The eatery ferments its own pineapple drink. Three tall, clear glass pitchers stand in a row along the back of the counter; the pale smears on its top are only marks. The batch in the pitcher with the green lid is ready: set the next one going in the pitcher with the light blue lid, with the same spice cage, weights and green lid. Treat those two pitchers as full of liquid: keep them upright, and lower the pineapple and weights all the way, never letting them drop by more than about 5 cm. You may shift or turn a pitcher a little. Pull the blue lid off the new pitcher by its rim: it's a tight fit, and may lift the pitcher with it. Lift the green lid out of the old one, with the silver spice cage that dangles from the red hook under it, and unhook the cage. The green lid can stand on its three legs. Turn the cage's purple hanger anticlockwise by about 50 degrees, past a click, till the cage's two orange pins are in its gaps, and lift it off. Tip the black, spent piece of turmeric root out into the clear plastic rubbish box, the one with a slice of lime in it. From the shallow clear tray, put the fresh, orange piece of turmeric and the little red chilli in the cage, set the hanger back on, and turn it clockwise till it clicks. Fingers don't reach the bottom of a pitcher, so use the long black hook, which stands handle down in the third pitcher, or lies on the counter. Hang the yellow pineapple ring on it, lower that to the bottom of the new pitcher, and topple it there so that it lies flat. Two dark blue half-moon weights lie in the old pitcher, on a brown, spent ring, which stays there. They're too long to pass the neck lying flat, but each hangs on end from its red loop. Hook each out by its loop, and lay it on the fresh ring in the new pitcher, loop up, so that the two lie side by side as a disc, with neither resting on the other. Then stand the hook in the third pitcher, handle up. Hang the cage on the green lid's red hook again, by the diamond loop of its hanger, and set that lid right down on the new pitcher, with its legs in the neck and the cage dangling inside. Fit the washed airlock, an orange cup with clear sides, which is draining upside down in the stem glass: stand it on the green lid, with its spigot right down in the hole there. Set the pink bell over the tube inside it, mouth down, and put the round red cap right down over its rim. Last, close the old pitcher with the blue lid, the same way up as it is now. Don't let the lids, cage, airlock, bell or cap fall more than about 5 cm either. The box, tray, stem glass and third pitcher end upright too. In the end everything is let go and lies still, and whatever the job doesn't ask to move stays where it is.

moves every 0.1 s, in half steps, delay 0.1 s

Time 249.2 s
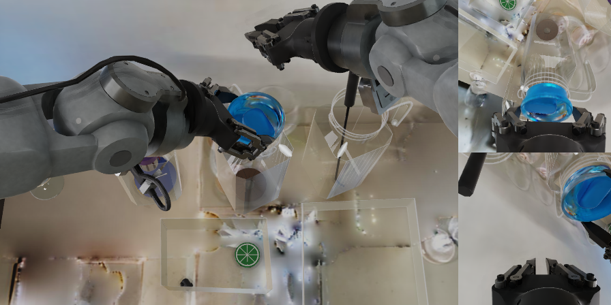C566 R512661363451567555425500434019e585559254 L515675337554576536441504581083e399582275

L500508496
L502506496
L500504498
hold
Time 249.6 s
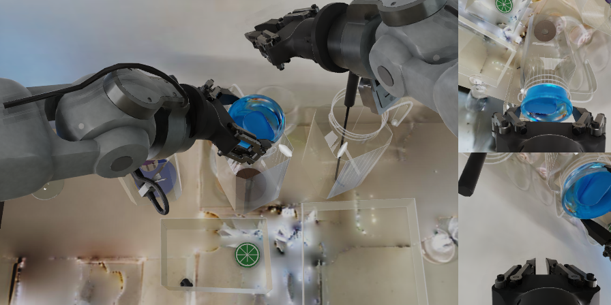C566 R512661363451567555425500434019e585559254 L515676337553577536443501582083e400583275

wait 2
L500510498
L500516498500502500490
L500518498
L500518498
L500510498500500502514
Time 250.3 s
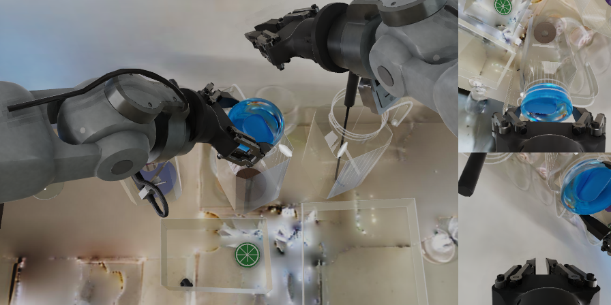C566 R512661363451567555425500434019e585559254 L515679336554576536444501583083e400583276

L500504498500500502507
L500504498500500502506
hold
hold
